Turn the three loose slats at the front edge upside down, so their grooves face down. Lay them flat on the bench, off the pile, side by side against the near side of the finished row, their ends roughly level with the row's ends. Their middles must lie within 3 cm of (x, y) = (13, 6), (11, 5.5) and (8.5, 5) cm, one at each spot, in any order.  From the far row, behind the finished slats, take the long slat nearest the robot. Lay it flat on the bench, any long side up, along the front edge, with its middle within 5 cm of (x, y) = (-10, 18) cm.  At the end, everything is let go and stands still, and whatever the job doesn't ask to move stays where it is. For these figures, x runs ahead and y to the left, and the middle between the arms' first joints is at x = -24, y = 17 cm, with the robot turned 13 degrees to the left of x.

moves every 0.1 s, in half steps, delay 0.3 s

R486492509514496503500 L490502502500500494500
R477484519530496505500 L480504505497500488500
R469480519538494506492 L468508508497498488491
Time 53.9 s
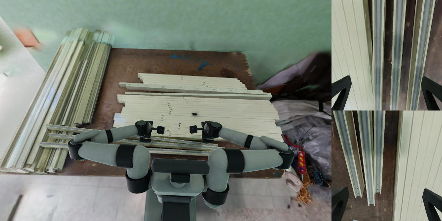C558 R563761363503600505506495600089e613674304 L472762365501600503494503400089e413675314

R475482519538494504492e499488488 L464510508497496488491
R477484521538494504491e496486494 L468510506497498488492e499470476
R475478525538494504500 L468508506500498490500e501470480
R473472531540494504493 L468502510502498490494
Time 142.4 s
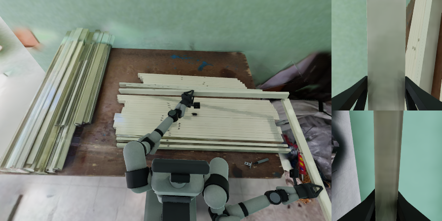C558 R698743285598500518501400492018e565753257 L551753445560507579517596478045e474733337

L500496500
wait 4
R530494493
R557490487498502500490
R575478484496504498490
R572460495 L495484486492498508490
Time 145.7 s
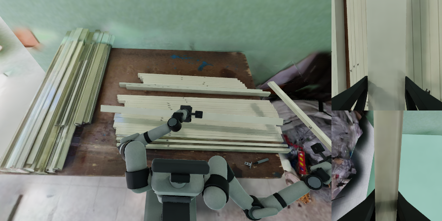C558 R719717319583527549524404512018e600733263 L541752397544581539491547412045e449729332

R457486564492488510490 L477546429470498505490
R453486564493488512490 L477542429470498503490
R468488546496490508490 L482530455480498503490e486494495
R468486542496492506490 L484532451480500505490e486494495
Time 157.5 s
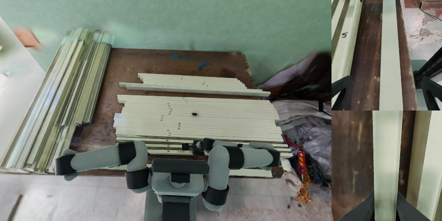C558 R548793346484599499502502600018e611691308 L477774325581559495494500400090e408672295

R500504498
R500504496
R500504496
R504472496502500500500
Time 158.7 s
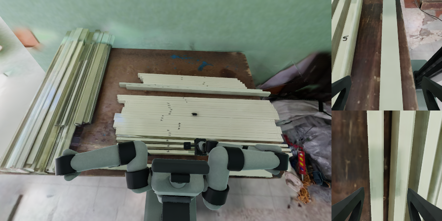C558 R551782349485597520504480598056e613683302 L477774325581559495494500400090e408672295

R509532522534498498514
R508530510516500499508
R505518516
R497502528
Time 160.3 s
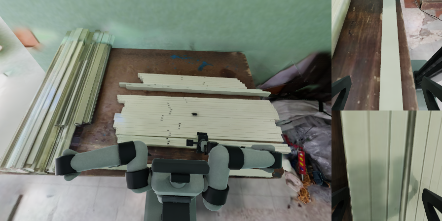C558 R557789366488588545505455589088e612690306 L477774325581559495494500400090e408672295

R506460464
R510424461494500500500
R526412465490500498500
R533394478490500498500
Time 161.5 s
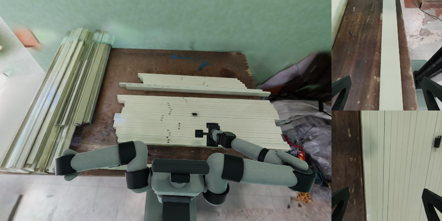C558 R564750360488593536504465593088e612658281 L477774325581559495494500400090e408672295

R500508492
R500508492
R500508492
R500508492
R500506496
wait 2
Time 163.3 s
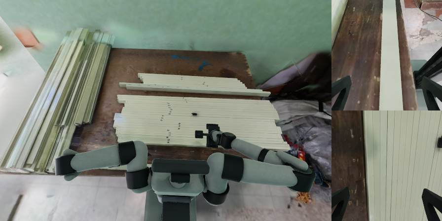C558 R564751359487593535505466594088e612658281 L477774325581559495494500400090e408672295

done
